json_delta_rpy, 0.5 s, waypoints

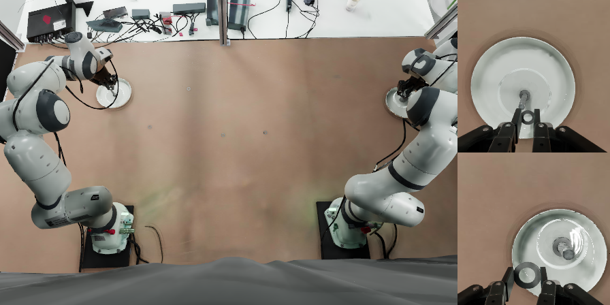R 563 -870 114, 2 0 -100, 0 -100 0, 36. L 638 585 99, 0 0 -100, 2 -100 0, 18. Camera -143 -3 1309, 33 0 -95, -2 -100 -1

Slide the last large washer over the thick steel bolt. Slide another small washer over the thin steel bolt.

{"right": {"position": {"x": 15.6, "y": -51.8, "z": -6.1}, "rotation": {"roll": -0.1, "pitch": 1.1, "yaw": 0.0}, "grip": 0.00}, "left": {"position": {"x": 4.6, "y": 9.7, "z": -8.0}, "rotation": {"roll": 0.4, "pitch": 0.3, "yaw": -0.4}, "grip": 0.00}}
